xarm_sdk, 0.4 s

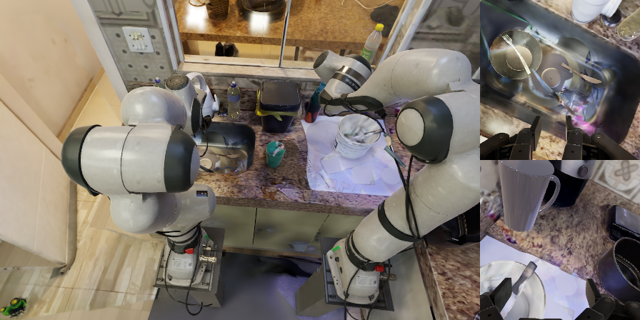R 488 -381 485, 3 -78 -63, -90 -29 32, 89. L 402 323 387, 27 0 -96, 42 -90 12, 34. Camera -316 74 1241, 57 6 -82, 9 -100 -1
right.set_servo_cartesian([487.8, -381.3, 485.1, 153.3, -45.2, -52.8])
right.set_gripper_position(849)
left.set_servo_cartesian([402.1, 322.8, 386.7, 173.1, -14.0, 27.0])
left.set_gripper_position(323)

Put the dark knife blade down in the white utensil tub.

right.set_servo_cartesian([467.5, -378.1, 509.0, 157.6, -38.3, -41.9])
right.set_gripper_position(850)
left.set_servo_cartesian([419.1, 309.6, 325.7, 172.9, -9.8, 36.0])
left.set_gripper_position(327)
